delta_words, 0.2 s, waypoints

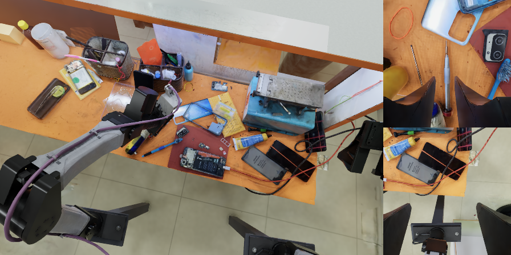R 370 447 68, 8 86 51, 99 0 -16, 87. L -113 730 237, 41 83 39, 66 2 -75, 24. Camera 774, 0 96 29, 100 0 0

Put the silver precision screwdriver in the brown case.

R right 0 L down 5 tipnear 1 open 1
